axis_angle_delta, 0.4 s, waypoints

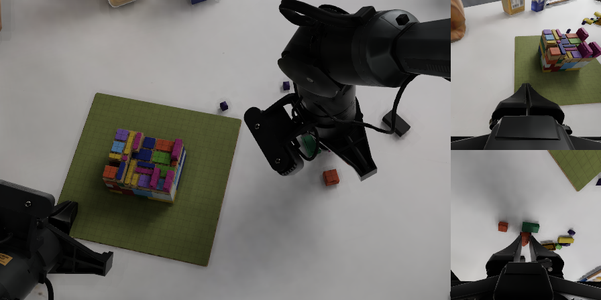R 275 -194 24, 4 -21 -98, 98 18 0, 14. L 271 132 13, 62 -40 -68, -54 -84 0, 0. Camera 8 -3 688, 39 -9 -92, -27 -96 -2

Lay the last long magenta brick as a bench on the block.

right position: 0.3 1.8 2.0; rotation: 0.89 0.09 -0.44 9.5; gripper: 0.9
left position: -0.3 0.2 -0.5; rotation: 0.46 0.89 0.07 1.8
